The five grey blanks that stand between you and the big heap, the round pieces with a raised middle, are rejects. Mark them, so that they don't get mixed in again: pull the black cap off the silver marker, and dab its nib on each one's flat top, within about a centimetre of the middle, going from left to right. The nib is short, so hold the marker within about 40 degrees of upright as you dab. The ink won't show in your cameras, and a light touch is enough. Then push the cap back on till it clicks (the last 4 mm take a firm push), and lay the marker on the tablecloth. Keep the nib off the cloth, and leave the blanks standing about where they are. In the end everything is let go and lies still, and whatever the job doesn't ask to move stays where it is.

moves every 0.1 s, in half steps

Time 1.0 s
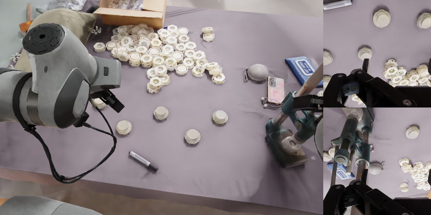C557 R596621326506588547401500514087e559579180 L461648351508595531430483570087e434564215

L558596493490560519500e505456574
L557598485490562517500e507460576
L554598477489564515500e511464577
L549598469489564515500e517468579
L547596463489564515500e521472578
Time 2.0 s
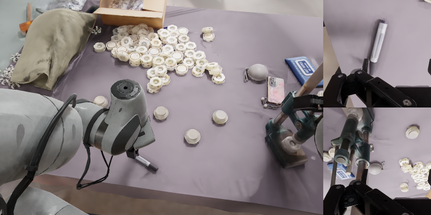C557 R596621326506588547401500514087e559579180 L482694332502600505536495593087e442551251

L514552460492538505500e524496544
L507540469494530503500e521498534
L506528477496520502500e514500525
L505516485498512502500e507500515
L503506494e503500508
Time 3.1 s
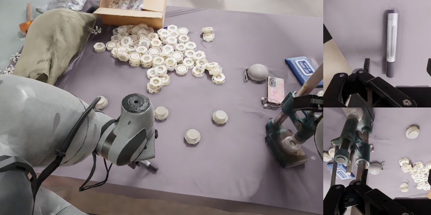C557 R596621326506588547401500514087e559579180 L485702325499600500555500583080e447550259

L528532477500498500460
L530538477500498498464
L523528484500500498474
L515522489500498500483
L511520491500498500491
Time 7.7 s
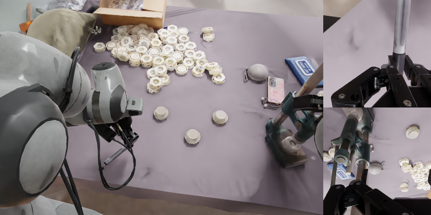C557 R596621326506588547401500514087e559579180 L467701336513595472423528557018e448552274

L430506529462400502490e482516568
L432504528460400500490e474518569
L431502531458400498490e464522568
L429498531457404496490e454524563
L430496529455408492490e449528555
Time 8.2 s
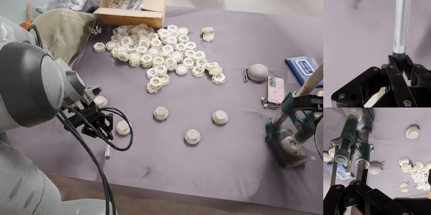C557 R596621326506588547401500514087e559579180 L448702344546582465413532461018e439557290

L433496530457412490490e447530551
L426496527459418490490e442530544
L426492525461426488490e443528532
L434488522462436485490e444528525
L438492520468444485490e448528521
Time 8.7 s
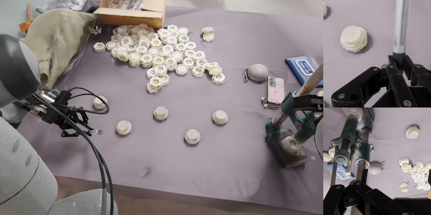C557 R596621326506588547401500514087e559579180 L429701350574565481464513407018e426565299

L443494515473452489490e455524512
L455492512479462490490e465518507
L469492509485474491490e474514504
L482494506489486493490e484510503
L496498502496496496490e494504503
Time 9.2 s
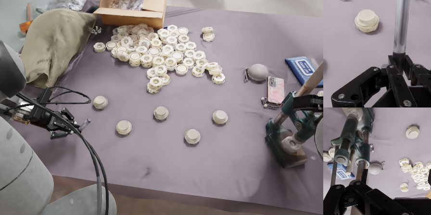C557 R596621326506588547401500514087e559579180 L420701352582557492490500401018e418569301

L502496502
L502496500
hold
hold
hold
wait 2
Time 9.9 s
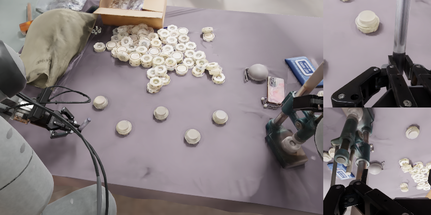C557 R596621326506588547401500514087e559579180 L420700352582557492490500401018e418569301

R496500504500498500500e502496504
R484496520500490498500e509484513
R464494542500480496500e517464531
R444492568498472496500e525444552
R426496583498464496500e529432570
R403498596498456496500e532428585
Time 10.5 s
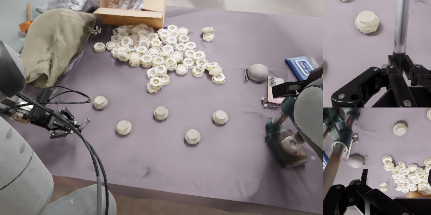C557 R582620340498588547401504489087e564568191 L420700352582557491490500401018e418569301

R377506604500450496500e529428598
R352516608500446496500e523432614
R327530607502442496500e514436631
R304542597502438500500e505446640
R285556581502438502500e494460647
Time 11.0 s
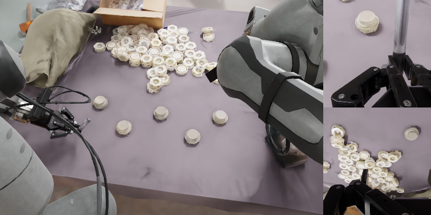C557 R538628364478589541421508440087e568554221 L420700352582557491490500401018e418569301

R273570562500438504500e480474651
R261582539501440506500e468488650
R262588512501444510500e457504641
R274592489501448512500e448516627
R288594468499454512500e442528614
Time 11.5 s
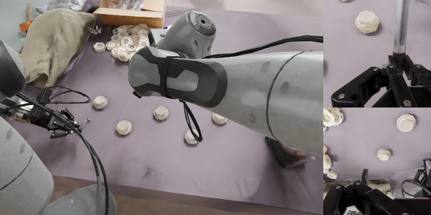C557 R483649368457587525458505409087e560552254 L420700352582557491490500401018e418569301

R309592454499460512500e439534600
R332586446499466512500e442538584
R362576441499472510500e446538565
R393562448497478508500e455534551
R424544461499484506500e467528535
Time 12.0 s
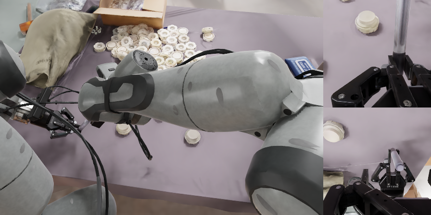C557 R440671352444583507488500401087e546561274 L420700352582557491490500401018e418569301

R458524480498492504500e482516520
R485508495e493506507
hold
hold
hold
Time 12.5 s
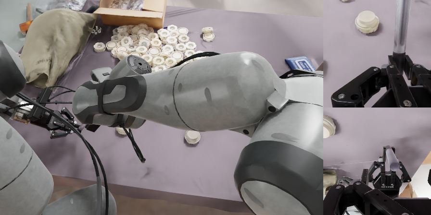C557 R437673350443582505490499401087e543563277 L420700352582557491490500401018e418569301

hold
R494514503500500500460
R490528505500500500460
R488528505502500500460
R488522505502500500465
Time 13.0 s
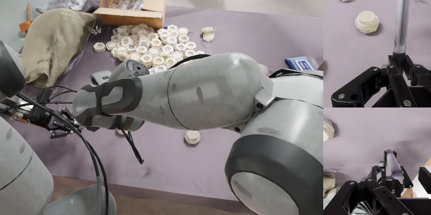C557 R435678351443582506490500400059e542565279 L420700352582557491490500401018e418569301

R488512501500500502476
R486514503500500500486
R488516505
R488514503
R494508501
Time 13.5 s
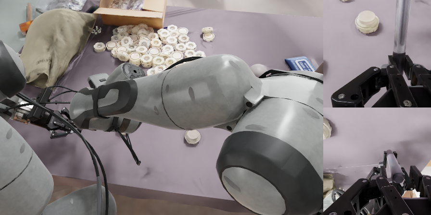C557 R433681351443582505490500400040e540567281 L420700352582557491490500401018e418569301

R494510503500500500460
R492510505500500500460
R492510503500500500462
R496506502500500500473
R498502502500500500482
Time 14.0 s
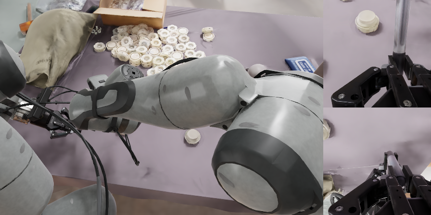C557 R432682351443582505490500400018e539568282 L420700352582557492490500401018e418569301

R498502502500500500482
R498502502500500500482
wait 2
R502496502
R506490501
R512484499
R516476498
R522470498 L496506500
R524464498 L492510501
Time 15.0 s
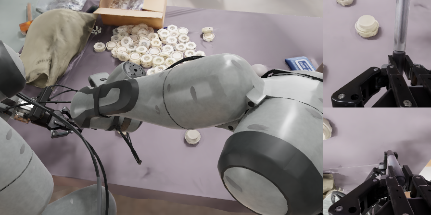C557 R434680351443582505491500400018e540567281 L421699352583555491489500401018e418568301

R528458517503500494490 L490512501
R523466534507498487490
R512482561508498483490
R502496566506496481490
R497502575508496481490
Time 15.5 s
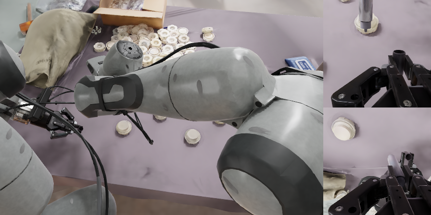C557 R438673361452587508493506400018e541566279 L420700351582557491489500401018e418569301

R496500545505498487490
R496502541505498487490
R495508553506498483490
R493514575508498481490
R493510549503498488490
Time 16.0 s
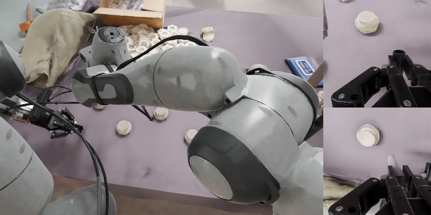C557 R437676378465593513497513401018e533575286 L420700352582557491490500401018e418569301

R496512541503498490490
R496516541505496485490
R491524551507498485490
R490522541505498487490
R496508524503500494490
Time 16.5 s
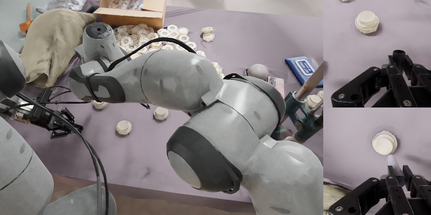C557 R435681388474595516501517402018e527584291 L420700352582557491490500401018e418569301

R499508514501500494490
R501514510503498494490
R499518508503498494490
R497512506
R499508506502500498490
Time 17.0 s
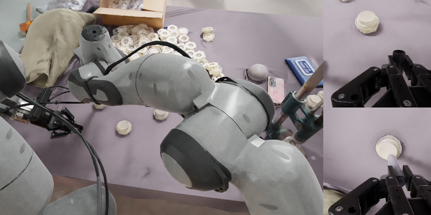C557 R435684390478596518503519402018e525587292 L420700352582557491490500401018e418569301

R499510508502500496490
R499512506
R498508504502500496490
hold
hold
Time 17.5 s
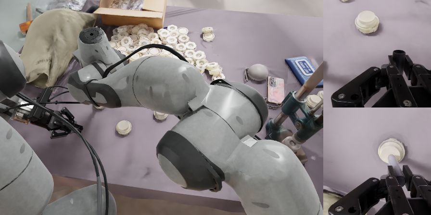C557 R435687392481596519504521402018e523590293 L420700352582557491490500401018e418569301

R498496498
hold
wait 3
R500502500
R500506502
R500510502
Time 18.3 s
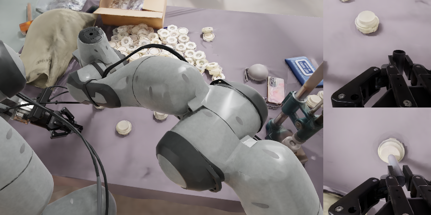C557 R435687392481596519504520402018e523590293 L420700352582557491490500401018e418569301

R500512502
R498510502
R498508502
R498510502
R498510502
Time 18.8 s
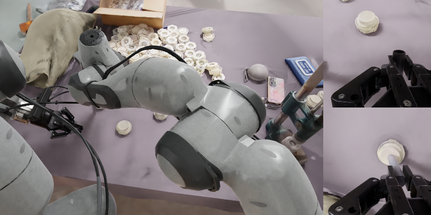C557 R435689392481596519504520402018e523590293 L420700352582557491490500401018e418569301

R498512502
R500500500
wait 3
R502494498498502500490
R504486496498504498490
R524482474496512496490
R542482454494518497490
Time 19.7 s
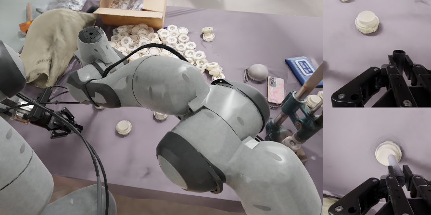C557 R438686389483597518498517402018e524587291 L420700352582557491490500401018e418569301

R545488449494516497490
R544492454494516497490
R544498454492518497490
R542500452492516497490
R541496450494516497490
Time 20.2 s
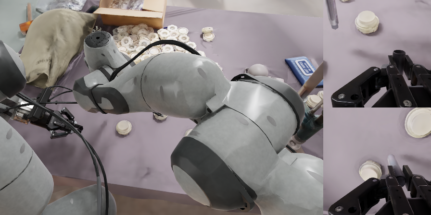C557 R450685376488599513483511402018e529576284 L420700352582557491490500401018e418569301

R544500452494518497490
R542502452494516497490
R536502460494514499490
R527506469496510498490
R522510474496508498490
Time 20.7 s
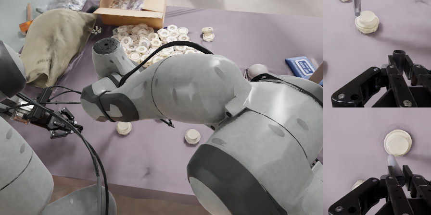C557 R459685366492599508472506404018e533569278 L420700352582557491490500401018e418569301

R516506480498508498490
R515502485498506498490
R511502489498504500490
R509502489498504500490
R507502491
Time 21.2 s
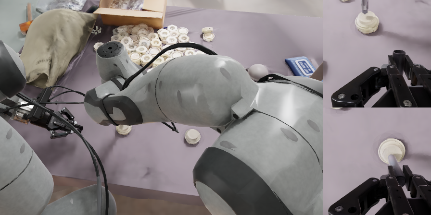C557 R462687362493600506467503406018e534567276 L420700352582557491490500401018e418569301

R503506494500504498490
R502512496
R500512498500502498490
R500508502
R500504502
